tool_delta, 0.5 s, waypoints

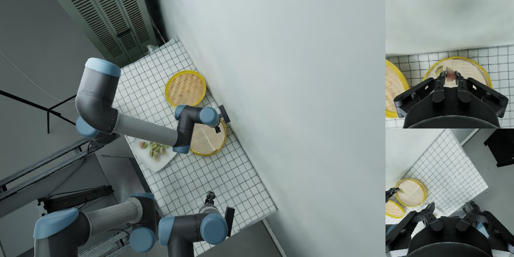R 49 915 -172, -2 100 0, -21 0 -98, 85. L 118 1181 237, 19 98 8, 39 0 -92, 25. Camera 1303, -1 99 17, 100 1 0

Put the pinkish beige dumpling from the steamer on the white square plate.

R500500500 L306521459493500530476
